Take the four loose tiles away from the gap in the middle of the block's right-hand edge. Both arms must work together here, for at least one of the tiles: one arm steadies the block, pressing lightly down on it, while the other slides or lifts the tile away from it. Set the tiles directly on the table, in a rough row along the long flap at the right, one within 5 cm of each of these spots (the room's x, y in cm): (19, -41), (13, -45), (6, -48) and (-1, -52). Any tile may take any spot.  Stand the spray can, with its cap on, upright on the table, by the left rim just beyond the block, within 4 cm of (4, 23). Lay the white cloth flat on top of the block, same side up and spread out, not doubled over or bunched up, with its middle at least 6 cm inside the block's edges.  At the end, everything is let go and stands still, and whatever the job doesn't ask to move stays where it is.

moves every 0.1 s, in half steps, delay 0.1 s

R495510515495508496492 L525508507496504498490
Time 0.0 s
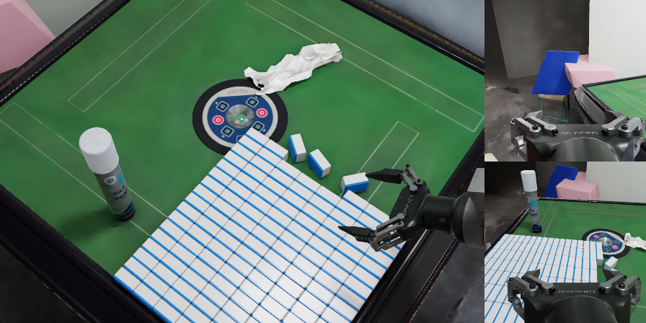C560 R542705354426553541550502587102e641671247 L404710301445527579583502556102e499702170

R492520532490518493492 L548516516491510496490
R482518538488520492486e548484587 L565520522489514495481e472488471
R479518539489520490491e599424642 L564516524491514496486e463488470
R485532528485516484487 L569520523489514495480
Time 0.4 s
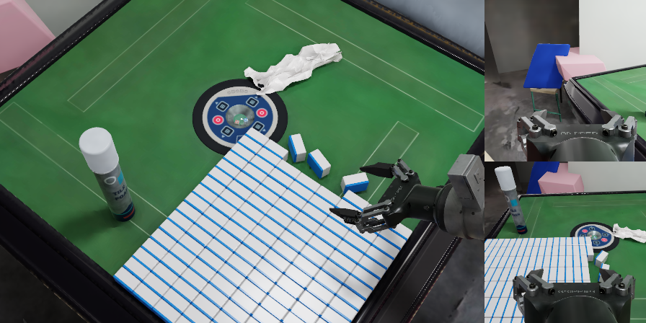C560 R541708362435559547562506578090e644671256 L413713304451533581586503551086e497701167

R485536526484518486491 L570518524489514495487
R486532533486520487486e521460643 L567516523491514496480
R485528537488518488490e501476635 L564516524491514496486e468494492
R484526539488518488486 L566518524489514495480e461494493
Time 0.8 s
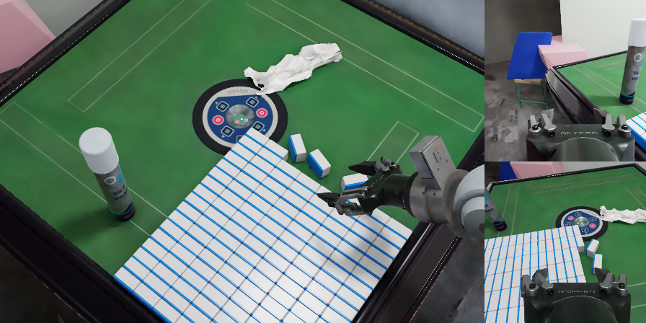C560 R538715369449571549575508566073e653661288 L428718309462542582591502541061e493700166

R485526542488520488490 L566516524488514497487
R482522542487522490486e461512606 L569516523491514496481
R483520545489522490491e458504604 L565516522491514496486
R485522546490520489486 L565518522489514495480e374468490
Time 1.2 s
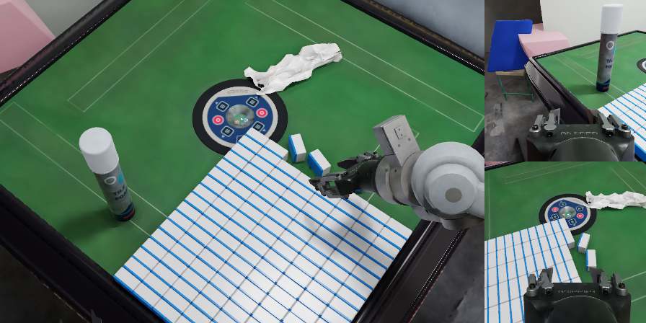C560 R536720376462579549584508553060e648662306 L440722313470549582594502533043e486699166

R483524545488520488491 L562518523488514497486e365462501
R482522547487522490486e440512580 L567518523490516498480
R481522546488522492491e440506576 L567520523490516498487
R490520550490522489483 L564526519488514497478e413472539
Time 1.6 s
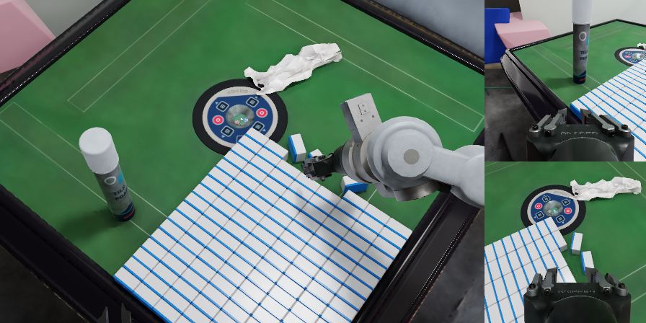C560 R533726385477586545593505537042e635667323 L455726317482556581597500522017e463693168

R485522546487524490488 L561526520488514497484e419474546
R479524545490518493492e440512547 L560528519492510498492
R480522543495510497500e463488547 L555526519496504500500
R495514533 L541522512e485500526
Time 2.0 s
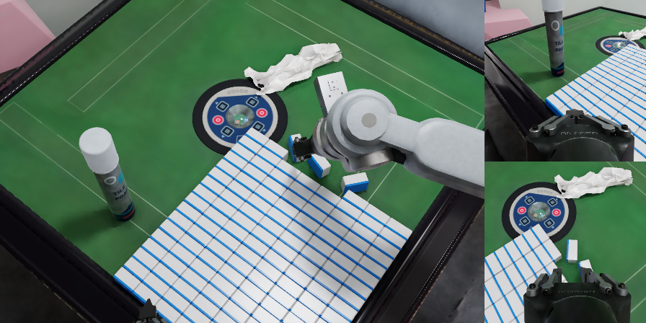C560 R530730393488590541597502525031e624670332 L468731321488561578599499516000e453690175

R495512524 L531518510e473492525
R493512523e493478525 L523516508
R492512521e494468531 L532520506
R499508522 L525514507e484496521
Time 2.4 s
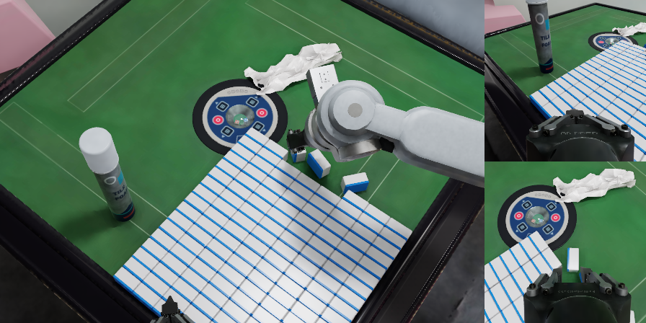C560 R529732397488590541597502525031e622668336 L473733323488561578599499516000e452691179

R499506513 L515512505e470486521
R498506510e497474521 L509508504
R496506509e499466526 L508510502
R503502512 L512510503e478488518
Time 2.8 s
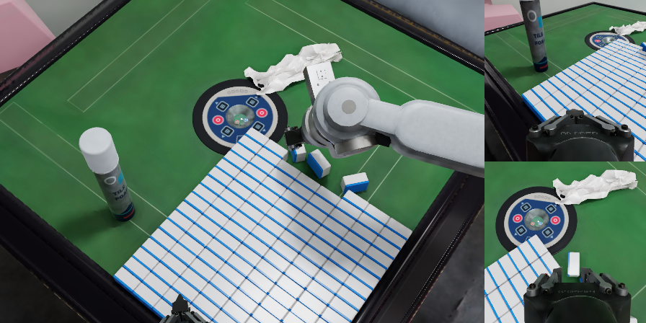C560 R528734399488590541597502525031e622664339 L476735324488561578599499516000e449690182

R500502509 L510508502e470484521
R498504508 L505508503
R497504507e496476518 L508510502
R497504505e497470521 L507506503e481488517
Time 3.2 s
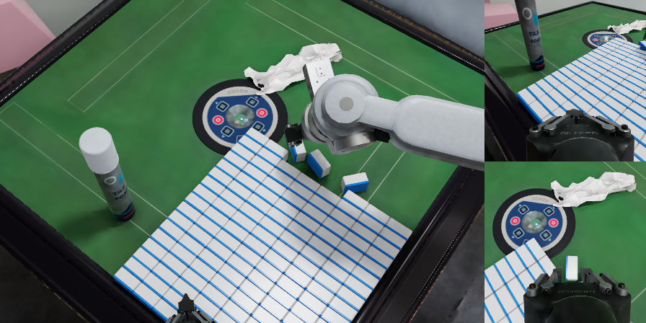C560 R527735400488590541597502525031e622661341 L479736325488561578599499516000e446688186

R503498508 L504502502e480486515
hold
L499504497
L498504499
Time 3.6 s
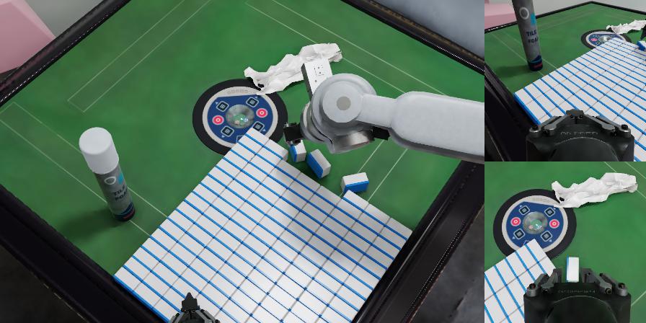C560 R527734401488590541597502525031e622658343 L479736325488561578599499516000e444687187

L498504499
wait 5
R502514505500504500500 L498512499
R502528510500508500500 L500526500
R499534511 L501530498
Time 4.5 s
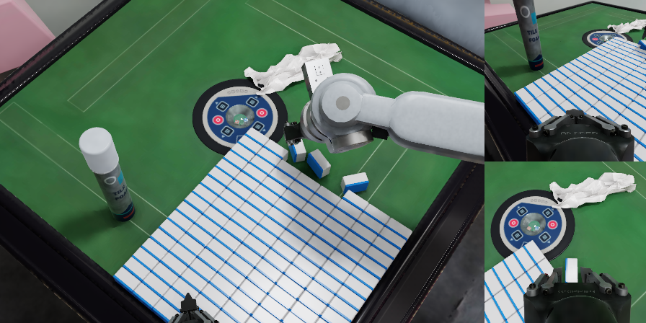C560 R528736402489590542597502523031e621658343 L479738325488561578599499516000e444687188

R498532510 L503524499e482488509
R500528509e489496508 L504516500e479486512
R499526506e490492511 L499518497
R499514506501500498479 L498518495
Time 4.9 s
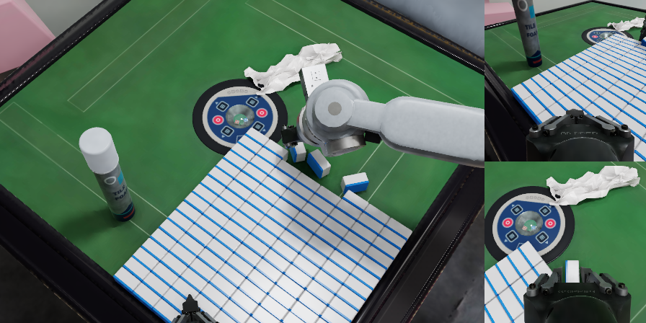C560 R527741404489590542598502521031e619660343 L479741326488560579599499516000e442686189

R500506504501500498479 L499518493
R497488501500500500485 L500516491
R498472499500500500489 L500516491e486488507
R501460503500500500489 L500518491e482486509
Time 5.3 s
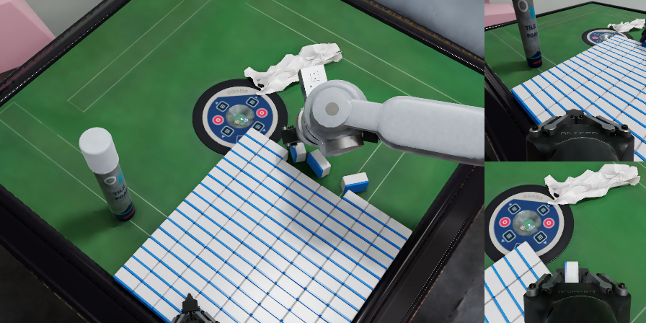C560 R528742405490591541598501521022e619659344 L479741327488560579599499516000e441686189

R499462506502498501489e508470511 L500518491
R501468507e508470511 L500516491
R503476504 L501516489
R502482501 L501518489
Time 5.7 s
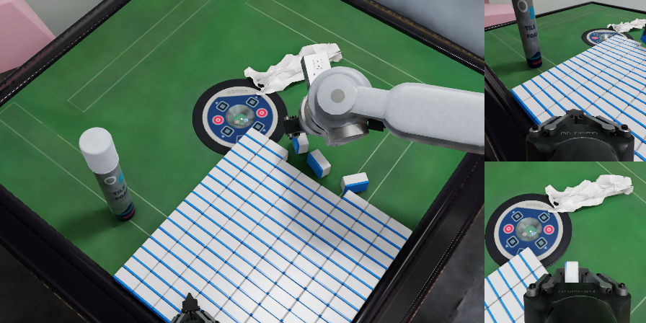C560 R528735406490590542598501521022e620655346 L479741327488559579599499516000e439684191

R502484501 L501518489
R499484502 L501516489e489490506
R498484504 L501516489e486488507
R499484502e503478508 L501518489
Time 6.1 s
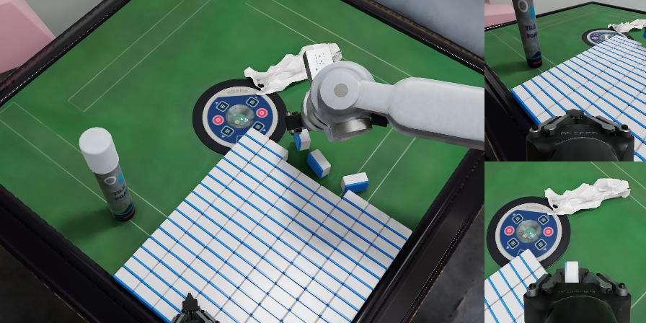C560 R529733406490590542598501521022e621653346 L479741327488560579599499516000e438683192

R501486503e502476510 L501518489
R501490503 L501516489
L501516489
L501518489
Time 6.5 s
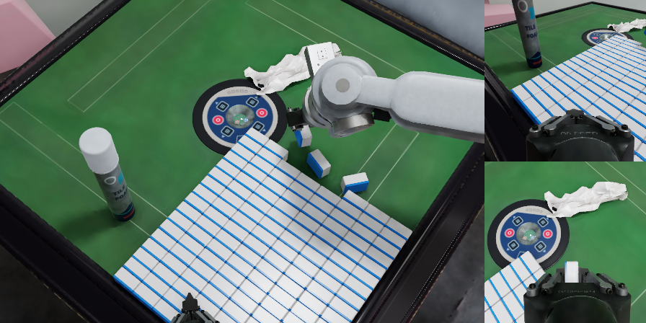C560 R529731406490590542598501521022e622649347 L479741327488559579599499516000e438683192

L501518489
L501516489
L501516489
L501518489
L501518489
L501516489
L501516489
L501518489
L501518489
L501516489
R520500518500494500490 L501516489
R540500537500488500490 L501518489
R564502552499488497490 L501518489
R565504550499486497490 L501516489
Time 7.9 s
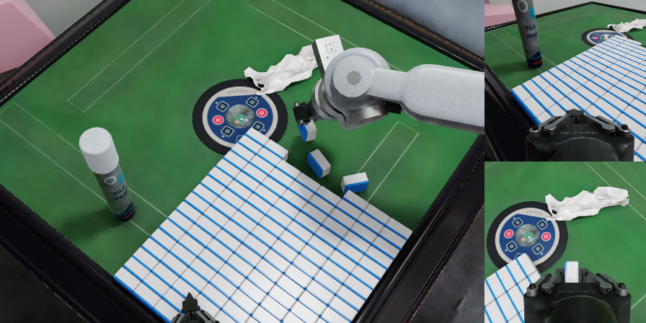C560 R534730411486590540596502529022e625645346 L479741327488559579599499516000e438683192

R564504552501486498490 L501516489
R567506551501486498490 L501518489e490492502
R567506549499486497490 L501518489e489490504
R569506550499486497490 L501516489
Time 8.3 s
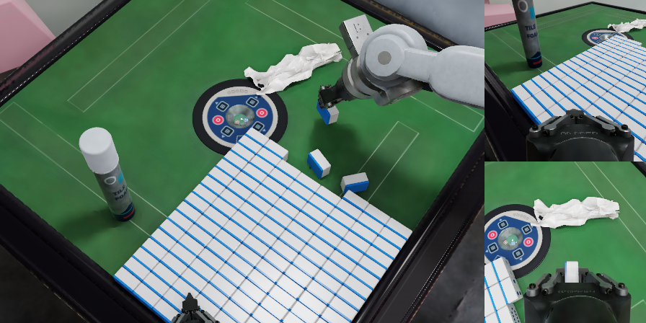C560 R545730421480590539591502541022e631638344 L479741327488559580599499516000e437682193

R567506551501486498490 L501516489
R568504554502486496490 L501518489
R566500553500486496490 L501518489
R568498554501486498490 L501516489
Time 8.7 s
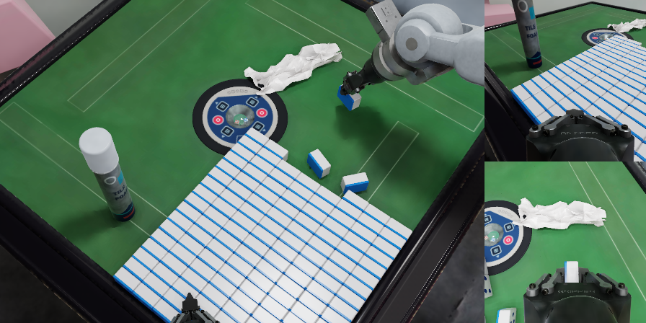C560 R554731429477590536586502551022e632631344 L479741327488559579599499516000e437682193

R568496558501486498490 L501516489
R569502555501488498490 L501518489
R562500556501486498490 L501508494
R561502553501486498490 L501500498
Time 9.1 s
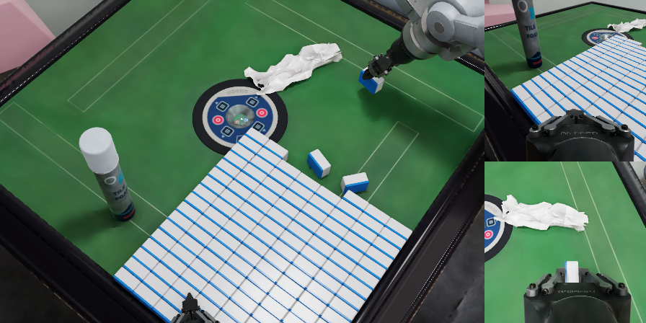C560 R567731440472590532578502562022e631627346 L479741327488560579599499516000e436682193

R559510552501486498490
R555518548501488498490 Le490492506
R537516533501494498490 Le490490506
R526524519
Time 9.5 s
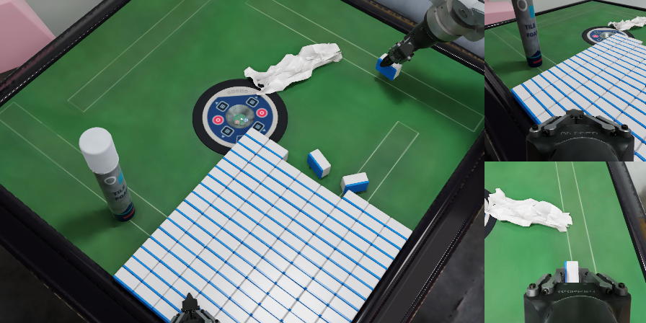C560 R576733449469590531573501569022e627628349 L479741327488561578599499516000e436681194

R517534510
R514538507
R513530506
R511524505
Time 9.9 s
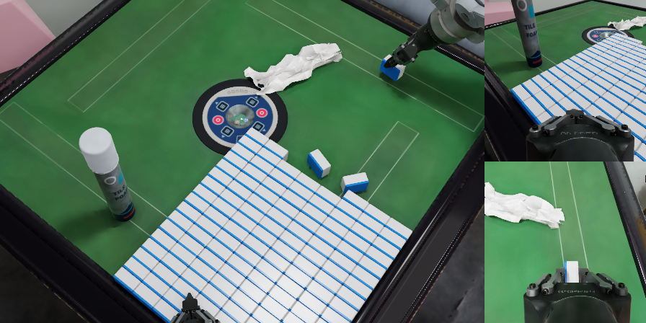C560 R578738451469590531572501569022e624630350 L479741327488561578599499516000e435681195

R508516502
R504514500
R504514500
R504518500
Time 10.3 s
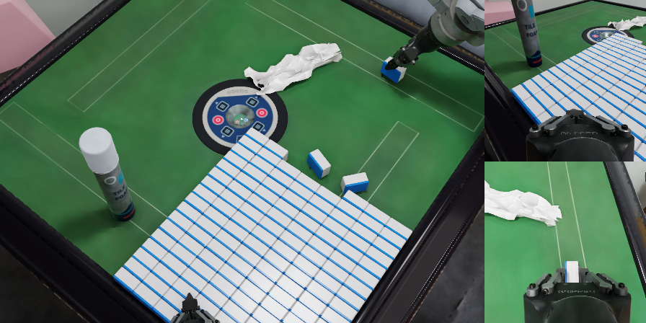C560 R579740451469590531572501569022e623631351 L479741327488561578599499516000e435680195

R504518500 Le491492505
R504518500 Le491492505
R503512499
R503506499498500499514
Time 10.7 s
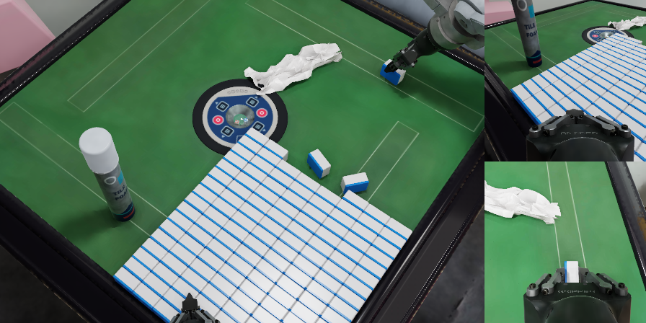C560 R580742452470590531573501569022e622632352 L479741327488561578599499516000e434680196

R503502499498500499514e493492506
R503504499500500500511e494492504
hold
hold
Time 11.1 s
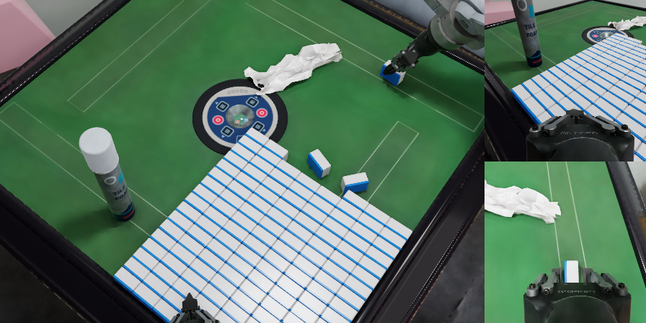C560 R580743451469590530572502569034e621631352 L479741327488561578599499516000e434680196

hold
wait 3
R496470489
R492442479
R485444462500488500500
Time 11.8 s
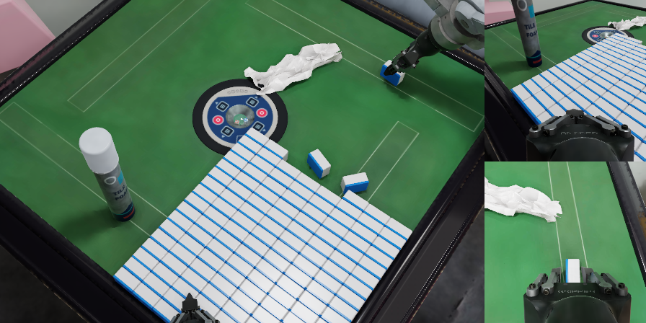C560 R580740450470591530573501569034e623630351 L479741327488561578599499516000e434680196

R476468442500476500500
R471490429499470502500
R474498428499470502500
R477502427500470500500
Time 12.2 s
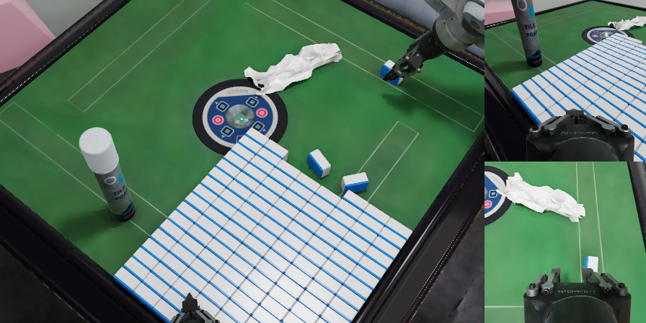C560 R576734439465590525561501580034e631625346 L479741327488561578599499516000e434680196

R474500428500470500500
R475500426498470499500
R476500429497470501500
R476500429499468502500
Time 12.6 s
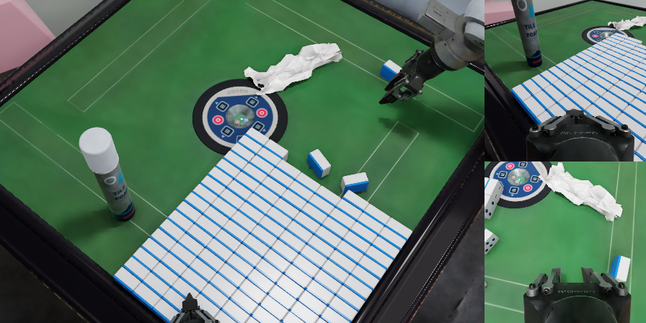C560 R571734425461590517542501591034e636623342 L479741327488561578599499516000e434680196

R479502428500470500500
R477502427500470500500
R475500426500470500500
R479500428498470499500
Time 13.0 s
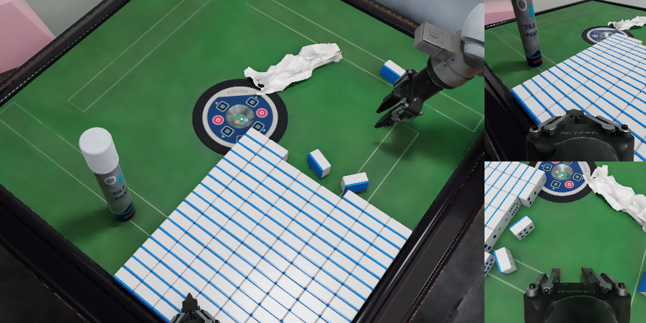C560 R566734411458590509521501598034e639622339 L479741327488561578599499516000e434680196

R477500427498468499500
R477500432500470500500
R479500437499474502500
R488502455499482502500
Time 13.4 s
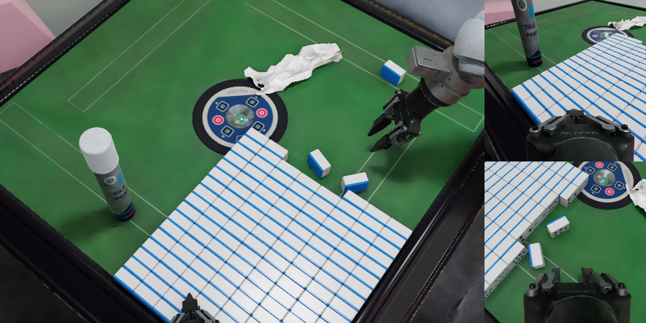C560 R561734398457590499500501600034e641621337 L479741327488561578599499516000e434680196

R491502463500486500500
R495504464499486497500
R492502465498486499500
R495502473500488500500
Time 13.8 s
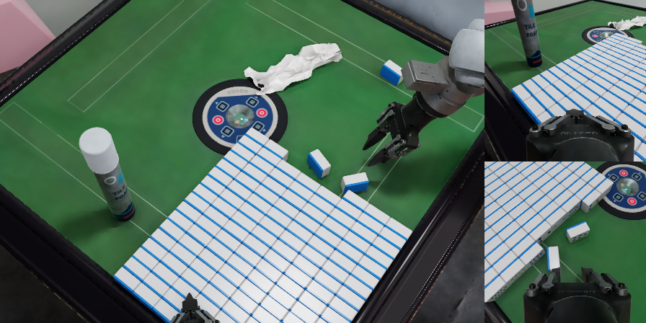C560 R558734390457590494488501599034e642621336 L479741327488561578599499516000e434680196

R498502477500490500500
R501504485
R500504487498496499500
R500504487499496497500
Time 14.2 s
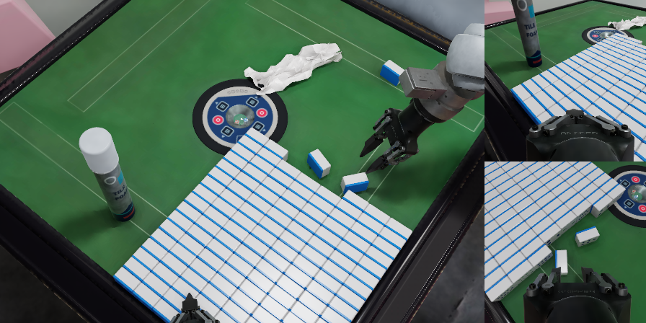C560 R557734387457590492483501599034e642621336 L479741327488561578599499516000e434680196

R499502484499494497500
R499502484498494499500
R497502488500494500500
R500502491
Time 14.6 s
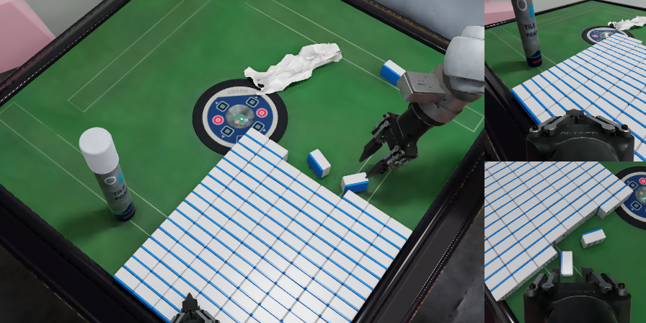C560 R557734384458590490480501598034e642621336 L479741327488561578599499516000e434680196

R501502494
R503502499
R504502500
R504502500
R504502500
R504502500
R504502500
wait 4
R495514496
R489526490
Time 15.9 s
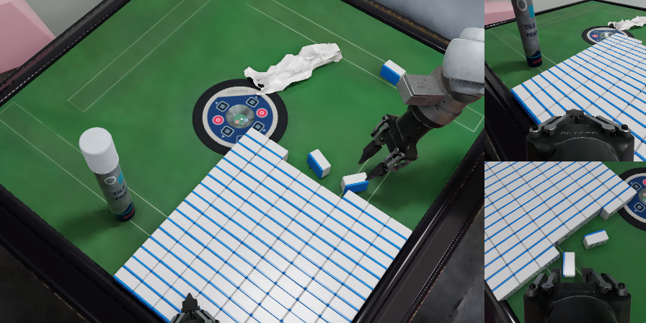C560 R556735384458590491479501598034e642621337 L479741327488561578599499516000e434680196

R484532488
R485530491
R487526494
R489524495
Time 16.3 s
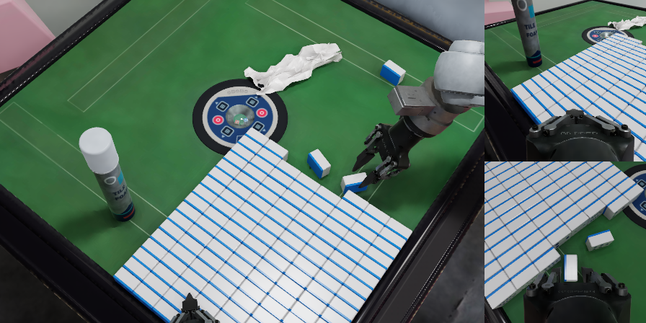C560 R554741382459590490479501598034e640622339 L479741327488561578599499516000e434680196

R493516497500500500476
R496508498500500500476
R498504499500500500482
R498502499499500502489
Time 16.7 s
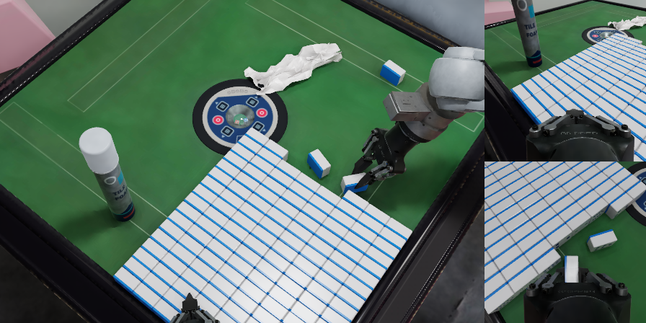C560 R553743382459591490479501598022e639623340 L479741327488561578599499516000e434680196

R498488499499500502489
R498472499498500499489
R504442506
R505418513
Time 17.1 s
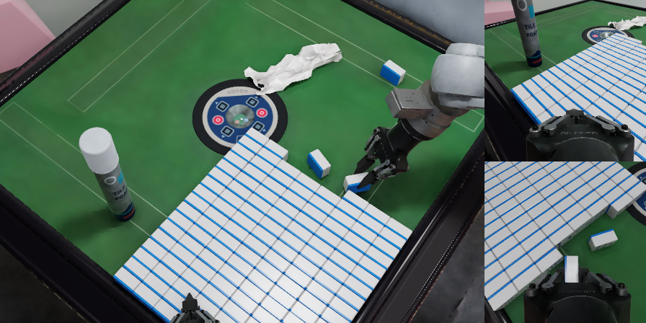C560 R554738381459591489478503598022e640622338 L479741327488561578599499516000e434680196

R503444512
R494478508
R496498500
hold
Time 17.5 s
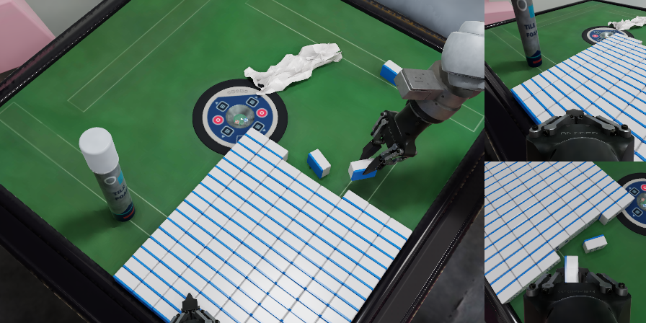C560 R555731383459590490479501598022e643621335 L479741327488561578599499516000e434680196

R496498500
R496498500
R496498500
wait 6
R520502514500510500490
R541502530500522500490
R559502543501530498490
R564504543501530498490
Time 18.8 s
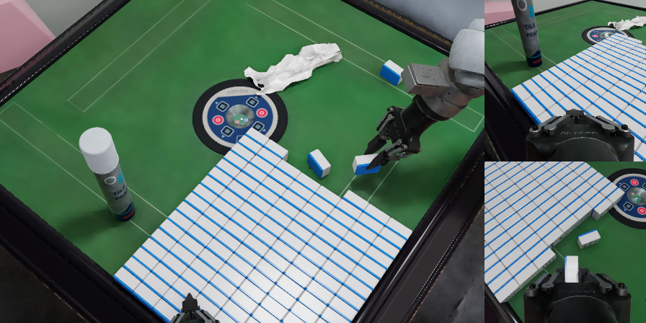C560 R559730387457590493488501599022e644620333 L479741327488561578599499516000e434680196

R562504542500530500490
R564504543500530500490
R564504543501530498490
R564504543501530498490
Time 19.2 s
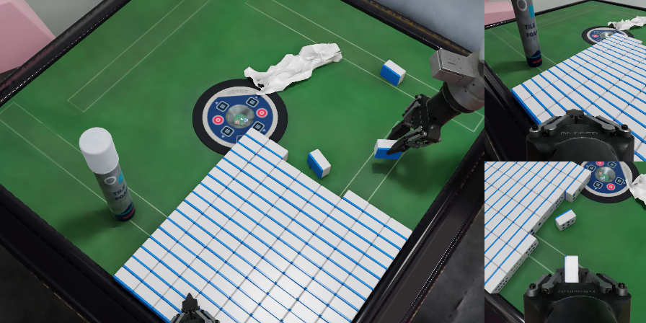C560 R571731396457590504511501599022e648619329 L479741327488561578599499516000e434680196

R565502541500530500490
R565504541501530498490
R566504542501532498490
R562502542500530500490e502486496
